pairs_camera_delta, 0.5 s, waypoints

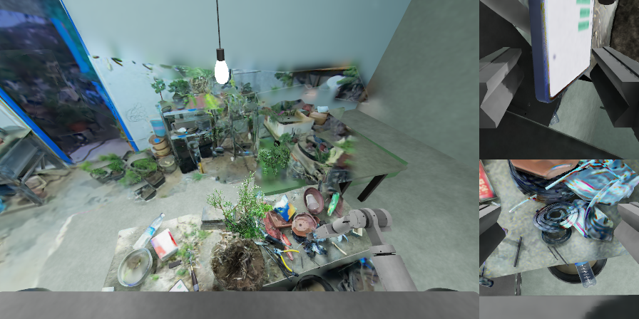R 392 393 824, 1 57 82, 99 -11 7, 74. L -228 691 710, 60 -6 80, 35 -88 -33, 49. Base. Camera 996, 0 -73 -68

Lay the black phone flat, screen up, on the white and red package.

R: position x=+0 y=-1 z=+0 rotation rx=+0.1 ry=+0.0 rz=+0.4 | L: position x=+4 y=-8 z=-3 rotation rx=+0.4 ry=+0.0 rz=-0.8 grip=-24 | base forward=+0 left=+0 turn_left=+0.0
